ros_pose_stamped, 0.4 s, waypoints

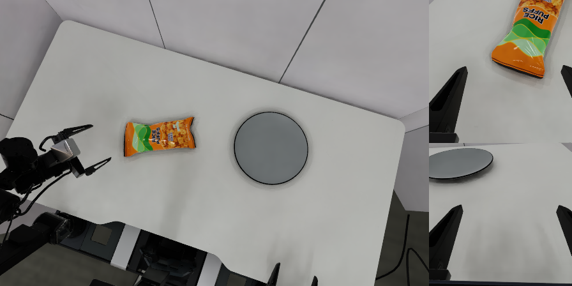R 117 -343 84, 100 -1 -6, -2 -100 -5, 96. L 263 256 132, 70 -47 -53, -64 -74 -19, 96. Camera 236 -80 844, 18 6 -98, 33 -95 0
right_pose: {position: {x: 0.1173, y: -0.3426, z: 0.0844}, orientation: {x: -0.728, y: 0.021, z: -0.686, w: 0.011}}
right_gripper: {position: 0.0964}
left_pose: {position: {x: 0.2629, y: 0.2561, z: 0.1315}, orientation: {x: 0.804, y: -0.347, z: 0.475, w: 0.086}}
left_gripper: {position: 0.0964}

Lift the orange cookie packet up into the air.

left_pose: {position: {x: 0.3303, y: 0.1901, z: 0.0809}, orientation: {x: 0.759, y: -0.495, z: 0.354, w: 0.231}}
